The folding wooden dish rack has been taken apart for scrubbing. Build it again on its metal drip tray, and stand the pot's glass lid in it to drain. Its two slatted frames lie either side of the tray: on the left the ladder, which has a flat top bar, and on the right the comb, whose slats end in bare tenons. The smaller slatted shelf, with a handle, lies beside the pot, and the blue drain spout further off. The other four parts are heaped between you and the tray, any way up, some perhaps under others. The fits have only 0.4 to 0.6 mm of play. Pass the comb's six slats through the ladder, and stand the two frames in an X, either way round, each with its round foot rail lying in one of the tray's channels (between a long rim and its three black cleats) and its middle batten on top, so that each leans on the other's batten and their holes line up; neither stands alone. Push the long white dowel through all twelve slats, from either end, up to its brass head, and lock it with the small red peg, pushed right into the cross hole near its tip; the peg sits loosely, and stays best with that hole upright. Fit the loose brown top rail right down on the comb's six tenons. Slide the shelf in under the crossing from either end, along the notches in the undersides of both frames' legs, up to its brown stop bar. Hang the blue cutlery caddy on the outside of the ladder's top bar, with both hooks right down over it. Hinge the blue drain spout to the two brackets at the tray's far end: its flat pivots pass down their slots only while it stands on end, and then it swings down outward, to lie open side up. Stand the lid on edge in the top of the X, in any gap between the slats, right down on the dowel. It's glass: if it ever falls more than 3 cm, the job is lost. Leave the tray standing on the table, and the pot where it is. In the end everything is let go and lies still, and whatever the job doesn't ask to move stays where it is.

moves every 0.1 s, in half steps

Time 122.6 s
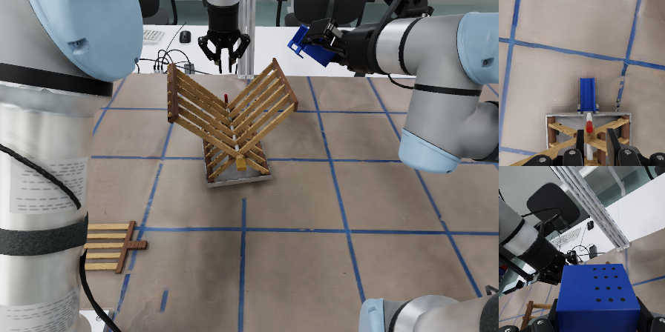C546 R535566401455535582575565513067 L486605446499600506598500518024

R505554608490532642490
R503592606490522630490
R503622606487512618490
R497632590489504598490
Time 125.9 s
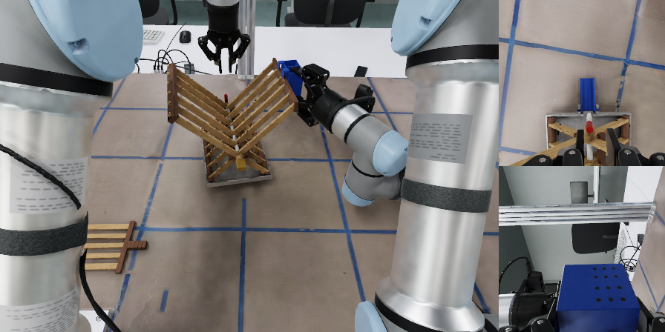C546 R529597422449500586500600499067 L486605446499600506598500518024

R500508500
R500506500
R500506500
R500506502
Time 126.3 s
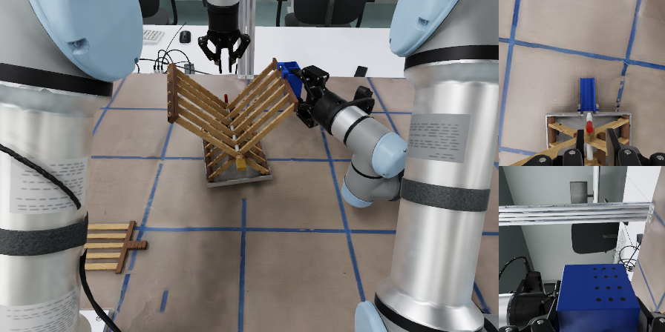C546 R528598422449500586500600499067 L486605446499600506598500518024

R500506502
R502508502
R502508502
R502506502
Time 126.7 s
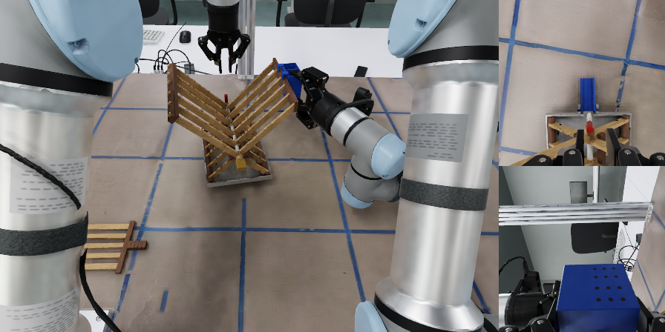C546 R528599422449501586500600499067 L486605446499600506598500518024

R502506502
R502506502
R502506502
R502506500
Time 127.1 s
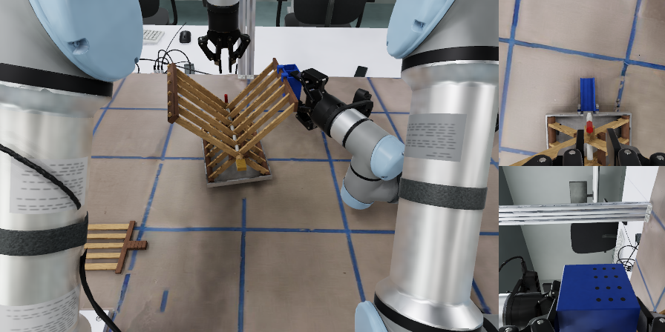C546 R528599422449501586500600499067 L486605446499600506598500518024

R502506500
R502506502
R502506502
R502506502
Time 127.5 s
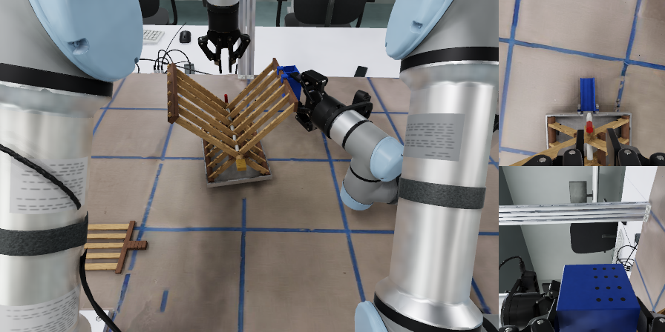C546 R528600422449501586500600499067 L486605446499600506598500518024

R502504502
hold
hold
hold
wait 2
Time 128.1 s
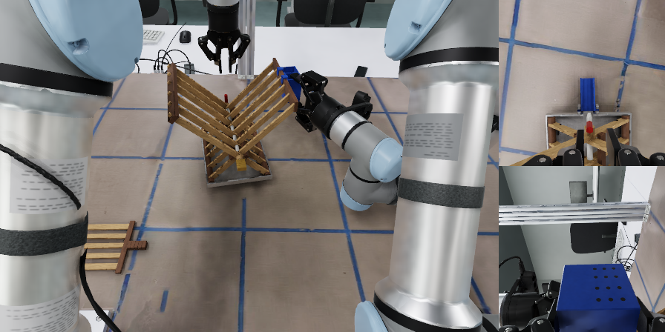C546 R528601422449500586500600499067 L486605446499600506598500518024

R502498500500500500516 L493472478500492500514
R502498500500500500516 L487444458500486502514
R502498498500500500516 L474408427500474506514
R500498498500500500516 L465384401500464508514
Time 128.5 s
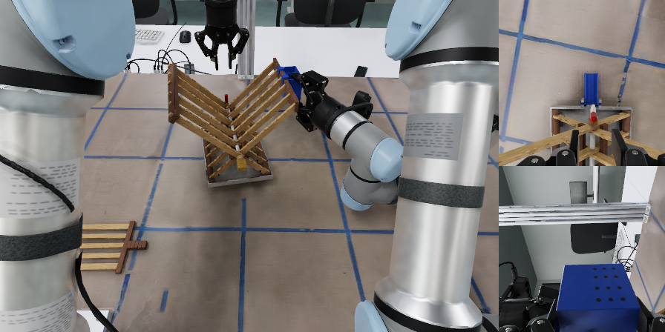C546 R529601422449500586500600499074 L485599442498600506597501523036

R500500496500500500516 L458378375500454510505
R500498496 L452382357500448512500
R515498470 L445402339502440514500
R530498445 L441420326504436514500
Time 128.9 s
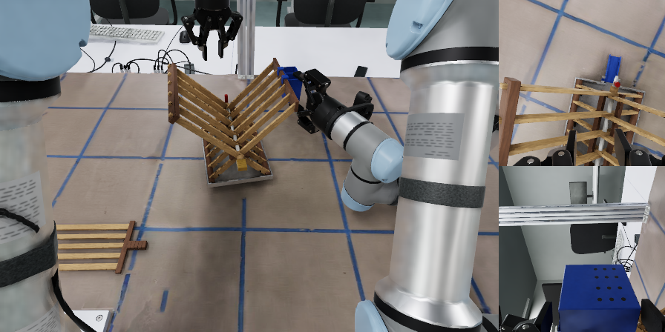C546 R529601421449500586500600499083 L479585426492600505590505543038

R544500421496498500500 L437442314506430516500
R553502406490498500500 L434460304507428518500
R548506413478494503460 L430476298509424518500
R540510423470490505460 L430488294511422520500
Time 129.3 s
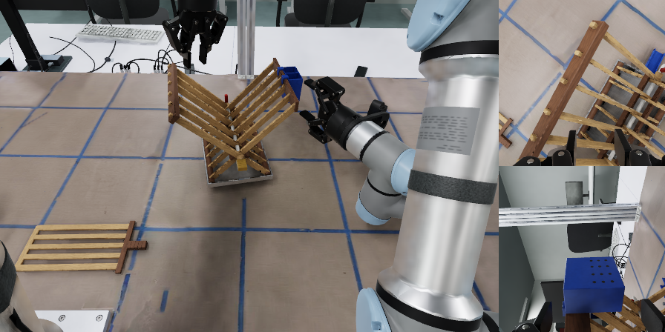C546 R535601411448504585499600495083 L472579403483599504573509568038

R528514441458486507460 L428498292513420520500
R519518453448484507490 L428506292515418520500
R513520464440480510460 L430520296517420520500
R509522468436480510460 L430532302519422521500
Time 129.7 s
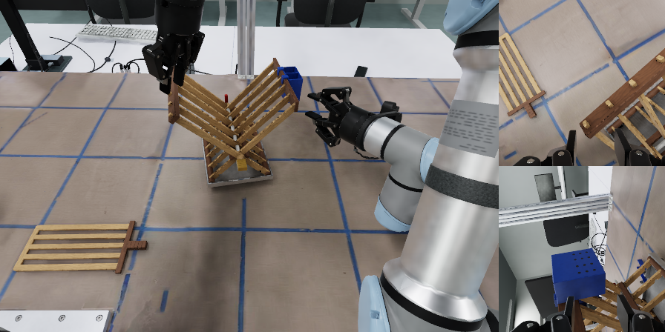C546 R538603405442519579498597475043 L463579379474597503546510588038

R507524470434478510460 L437556318517428520500
R505524470432478510460 L441576332517434518500
R505524470432478510464 L450606355514446516500
R503522470432478510477 L459630377512456512500
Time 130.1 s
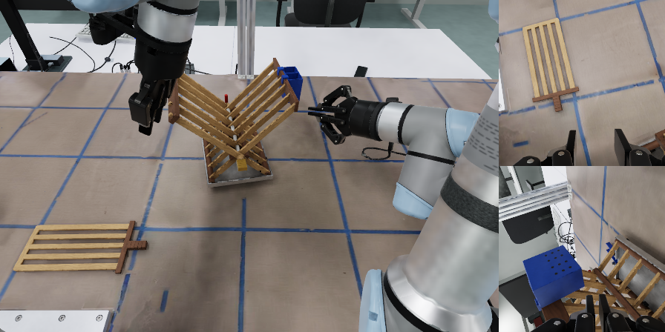C546 R539606402435537566498586450006 L456587358466594501519506598038

R503522470432478510492 L465658399510466510500
R505520470430478512500 L472680415508474508500
R505520470428478512500 L474694427506480506500
R505518468428476512500 L476704433506484506500
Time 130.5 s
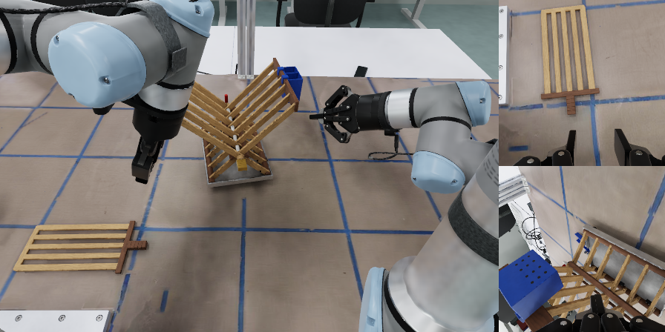C546 R540609400428550549500570428000 L453608347463593500506502600038

R505518468426476512500 L478698439504486504500
R505516468426476510500 L480692441504486504500
R505516466428476510500 L485660450502490504500
R505516468430476510500 L487630458502492504500
